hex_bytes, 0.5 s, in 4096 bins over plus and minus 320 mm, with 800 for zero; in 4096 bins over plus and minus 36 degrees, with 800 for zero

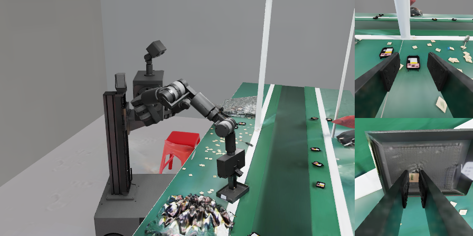R 256 797 1265, 10 99 -7, -70 2 -72, 14. L 354 761 2064, 85 42 -31, -34 -1 -94, 42. Base. Head -21 47. Camera 824, 0 34 94, 100 0 0

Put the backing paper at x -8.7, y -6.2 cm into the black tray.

7F88058207FD7F37FCAAB80080080080080080086A800800800800800
